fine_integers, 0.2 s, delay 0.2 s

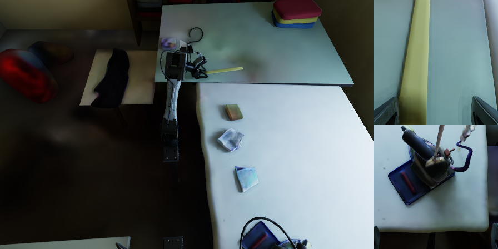R 274 -306 319, 49 2 -87, 2 -100 -1, 98. L 234 761 6, 87 0 -49, 7 -99 13, 64. Camera 55 -208 967, 3 52 -85, 100 -6 0
27359,-30619,31894,-30232,-313,-7850,9820,23428,76141,600,26344,1935,15505,6410

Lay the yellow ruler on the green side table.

27351,-30614,31897,-30229,-309,-7849,9820,23079,77283,5340,26893,1252,16166,6456
